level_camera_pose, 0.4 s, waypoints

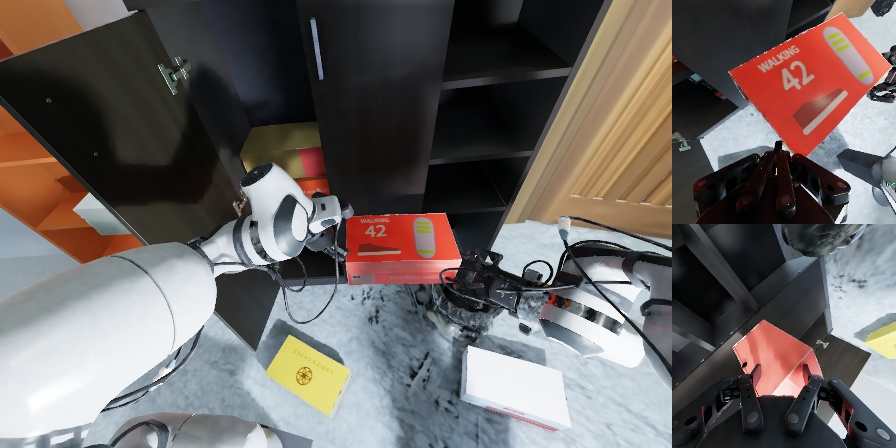R 239 644 412, -60 33 73, -42 66 -63, 70. L -56 609 435, 35 93 10, 73 -20 -66, 0. Camera 1218, -9 73 68, 99 12 0
R560661353440533573458566437070 L486652359535593510573480434000

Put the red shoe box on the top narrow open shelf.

R556645352436532570462566435070 L502637358543589516569479431000
